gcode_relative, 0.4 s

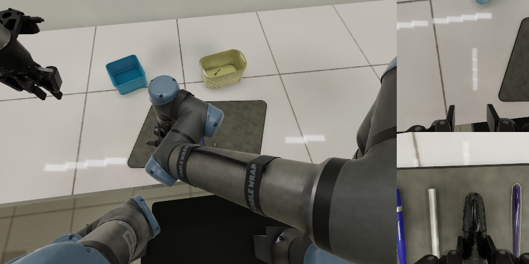R 374 92 43, 0 1 -100, 0 100 1, 28. L 389 398 308, 0 0 -100, 2 -100 0, 40. Camera 74 -1 748, 43 1 -90, 1 -100 -1

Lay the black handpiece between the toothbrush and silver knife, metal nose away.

T1 G91 G1 X0.3 Y-0.5 Z-3.1 A-0.2 B0.1 C-0.1 S0.0
